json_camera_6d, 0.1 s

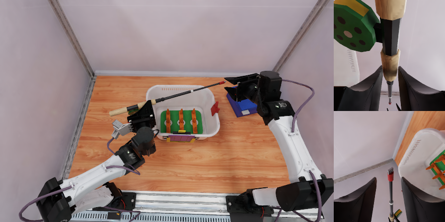R 258 -115 802, -25 -50 83, 15 83 54, 39. L -75 -23 776, -23 -82 52, -4 -53 -85, 23. Camera 970, -1 -51 -86
{"right": {"position": [0.258, -0.115, 0.802], "rotation": [0.957, -0.257, 0.133, 0.148, 0.829, 0.540], "gripper": 0.039}, "left": {"position": [-0.075, -0.023, 0.776], "rotation": [-0.973, 0.212, -0.088, -0.038, -0.526, -0.850], "gripper": 0.023}}

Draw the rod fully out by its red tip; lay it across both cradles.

{"right": {"position": [0.267, -0.088, 0.782], "rotation": [0.946, -0.303, 0.115, 0.204, 0.832, 0.517], "gripper": 0.040}, "left": {"position": [-0.076, -0.021, 0.778], "rotation": [-0.975, 0.203, -0.096, -0.028, -0.532, -0.846], "gripper": 0.000}}
